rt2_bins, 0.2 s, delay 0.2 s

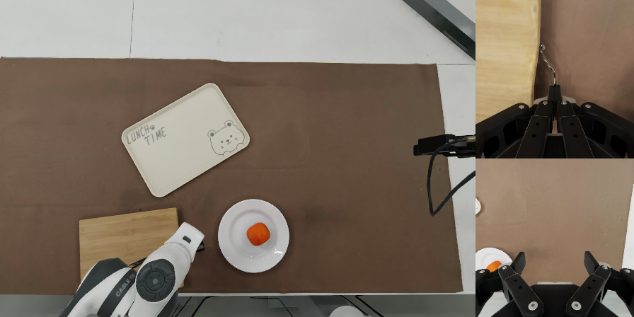R 541 -409 371, 7 3 -100, -5 -100 -3, 88. L 304 145 34, 0 2 -100, 19 -98 -2, 3. Camera 448 0 872, 16 -2 -99, 0 -100 2

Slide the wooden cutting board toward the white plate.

0 128 128 128 128 128 128 0 129 126 125 129 128 129 255
